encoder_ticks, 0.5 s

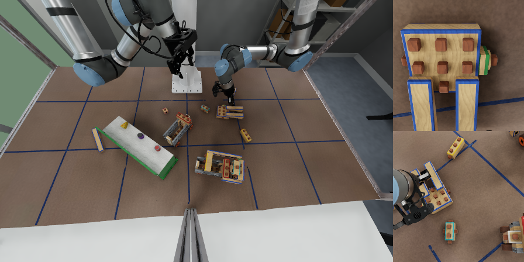R joints 30 -38 124 -114 113 24, 337 5 386, 6 34 -94, 78 -60 -16, 88. L joints -22 -110 -121 -57 -91 -331, 318 332 112, 9 47 -88, -98 19 0, 42. Camera 857 1 809, -41 7 -91, 6 100 5
2395,1615,3457,750,3334,2319,88,1803,794,676,1394,1011,-1714,42

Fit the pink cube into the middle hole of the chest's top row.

2368,1654,3400,753,3311,2390,88,1776,844,633,1389,1002,-1688,43
